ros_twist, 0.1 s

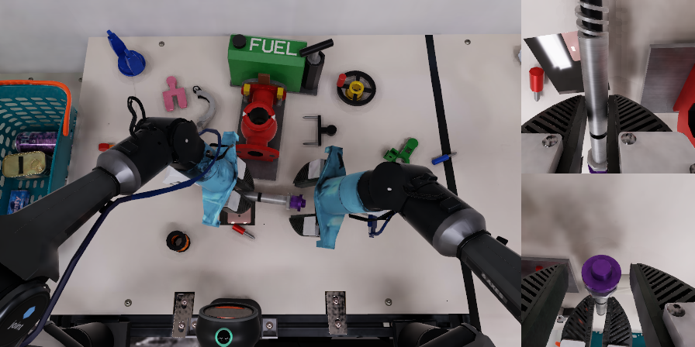R 246 -80 59, 13 43 -89, -99 13 -8, 53. L 262 17 40, -9 -38 -92, 98 -18 -2, 18. Camera 106 -15 709, 28 1 -96, 0 -100 -1

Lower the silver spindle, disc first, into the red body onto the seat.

right_twist: {linear: {x: -0.010, y: -0.024, z: 0.060}, angular: {x: 0.00, y: 0.00, z: 0.00}}
right_gripper: {position: 0.053}
left_twist: {linear: {x: 0.000, y: 0.000, z: 0.000}, angular: {x: -0.02, y: 0.03, z: -0.03}}
left_gripper: {position: 0.000}
